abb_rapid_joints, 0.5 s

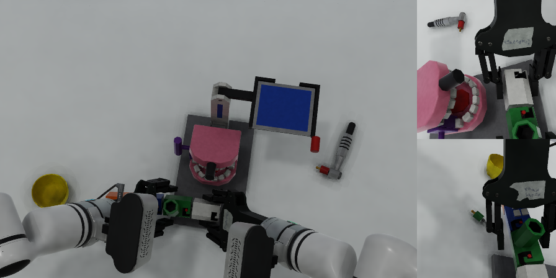R joints 26 99 -150 -92 21 26 -17, 312 18 56, 40 60 -69, 90 -11 42, 29. L joints -29 -81 151 96 -45 -26 38, 318 86 57, 34 -50 -80, -89 10 -44, 42. Camera 91 13 1029, 33 1 -94, 3 -100 0
T_ROB_R: MoveAbsJ [26.0,99.2,-149.5,-91.8,21.3,26.0,-17.3], vmax, fine, tool0;
T_ROB_R: g_MoveTo 29.0;
T_ROB_L: MoveAbsJ [-29.1,-81.1,150.6,96.4,-44.5,-26.0,38.4], vmax, fine, tool0;
T_ROB_L: g_MoveTo 42.2;

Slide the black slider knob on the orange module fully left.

T_ROB_R: MoveAbsJ [26.0,99.1,-149.5,-91.8,21.3,26.0,-17.3], vmax, fine, tool0;
T_ROB_R: g_MoveTo 0.0;
T_ROB_L: MoveAbsJ [-27.4,-71.9,148.6,106.3,-45.9,-29.0,36.7], vmax, fine, tool0;
T_ROB_L: g_MoveTo 41.8;
